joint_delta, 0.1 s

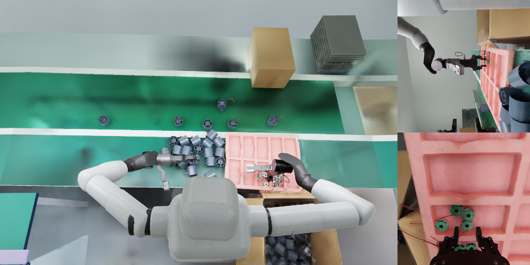R joints 56 85 -99 -119 7 38 42, 227 -346 51, 0 0 -100, 100 -10 0, 31. L joints -60 53 116 -88 56 -25 55, 291 43 173, 0 -100 0, 0 0 -100, 34. Camera 32 29 1347, 32 0 -95, 0 -100 -1

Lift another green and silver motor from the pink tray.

R495493496509503497491499 L500500500500500500500501
